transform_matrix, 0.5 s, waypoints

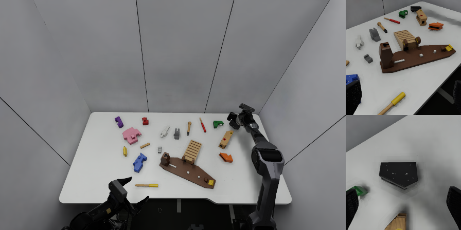R 559 -366 113, 51 -24 -83, -51 -86 -7, 95. L 125 184 218, 65 -62 -44, -69 -72 0, 100. Camera -101 59 970, 63 -2 -77, 0 -100 2
right matrix: 0.691 -0.511 0.511 0.559 -0.457 -0.857 -0.239 -0.366 0.560 -0.069 -0.825 0.113; gripper: 0.095
left matrix: 0.316 -0.693 0.648 0.125 -0.304 -0.721 -0.623 0.184 0.899 0.000 -0.439 0.218; gripper: 0.100

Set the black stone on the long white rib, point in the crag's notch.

right matrix: 0.676 -0.530 0.511 0.581 -0.472 -0.845 -0.252 -0.367 0.566 -0.071 -0.821 0.075
